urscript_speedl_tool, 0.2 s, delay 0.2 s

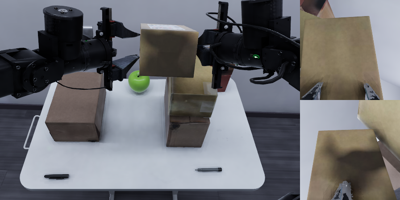R 110 347 460, -49 49 72, 0 83 -56, 0. L -26 354 460, 71 30 63, 4 -92 40, 44. Camera 698, 2 76 65, 100 -2 0

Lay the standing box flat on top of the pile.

speedl(in_tool([0.129, 0.030, -0.025, 0.00, 0.00, 0.00]), a=5) # right
rq_move(255) # right
speedl(in_tool([-0.031, -0.052, 0.123, -0.28, -0.12, 0.34]), a=5) # left
rq_move(125) # left
